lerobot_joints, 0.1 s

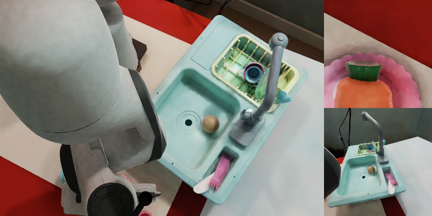R joints -37 16 -19 -159 -15 166 65, 180 -293 58, -20 2 -98, -85 -50 17, 56. Camera 300 -257 828, -14 25 -96, 87 49 0
{"j1.pos": -36.7, "j2.pos": 16.1, "j3.pos": -19.2, "j4.pos": -158.7, "j5.pos": -15.4, "j6.pos": 165.7, "j7.pos": 64.9, "grip.pos": 71}

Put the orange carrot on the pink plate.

{"j1.pos": -44.4, "j2.pos": -2.9, "j3.pos": -18.9, "j4.pos": -167.3, "j5.pos": -11.5, "j6.pos": 160.2, "j7.pos": 51.3, "grip.pos": 71}
